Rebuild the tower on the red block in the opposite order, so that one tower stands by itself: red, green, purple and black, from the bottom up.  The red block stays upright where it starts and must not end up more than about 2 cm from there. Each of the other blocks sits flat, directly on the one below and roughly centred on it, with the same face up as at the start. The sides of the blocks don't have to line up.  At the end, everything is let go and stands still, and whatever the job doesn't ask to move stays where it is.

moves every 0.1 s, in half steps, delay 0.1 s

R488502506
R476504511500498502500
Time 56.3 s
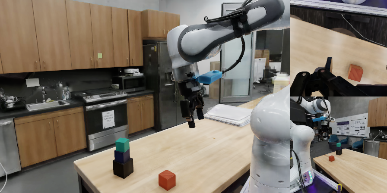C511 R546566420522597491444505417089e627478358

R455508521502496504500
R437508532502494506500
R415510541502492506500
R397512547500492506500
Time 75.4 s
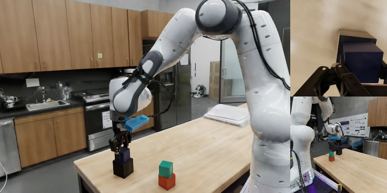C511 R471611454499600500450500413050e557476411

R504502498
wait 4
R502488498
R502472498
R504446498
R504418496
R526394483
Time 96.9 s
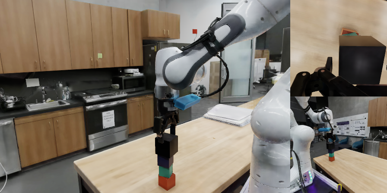C511 R519583430500600499441500419089e611468371

R502404502
R504420502
R504438502
R506464504
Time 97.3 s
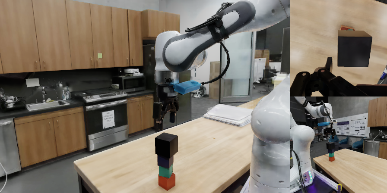C511 R519570429499600500441499419089e616471367

R506482504
R504494504
R504498504
R504498506
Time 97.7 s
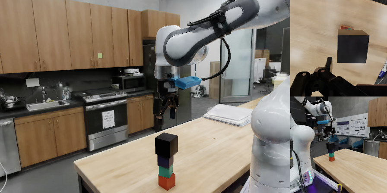C511 R519567429499600500441499419089e618471366

R504498506
R502498506
R500498506
R500500506
R500502504
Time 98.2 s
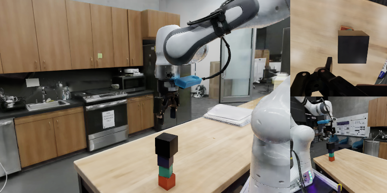C511 R519566429499600499441499419089e618471366

R500502504
R500502504
R502502504
R502500504
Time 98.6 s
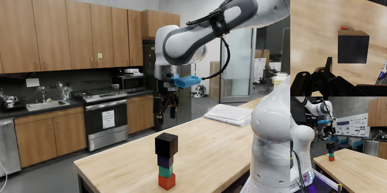C511 R519566429500600499441499419089e617471366

hold
hold
hold
hold
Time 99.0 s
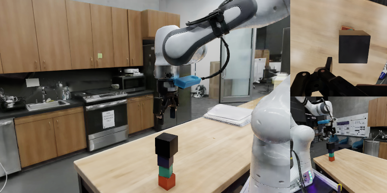C511 R519566430500600499441499419089e617471366

hold
hold
hold
hold
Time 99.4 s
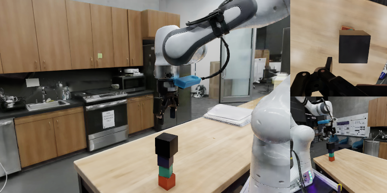C511 R519566430500600499441500419089e617471366

hold
hold
hold
hold
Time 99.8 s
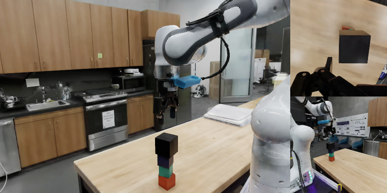C511 R519566430500600499441500419089e617471366

hold
hold
hold
hold
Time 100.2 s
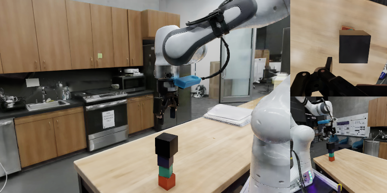C511 R519566430500600499441500419089e617471366

done
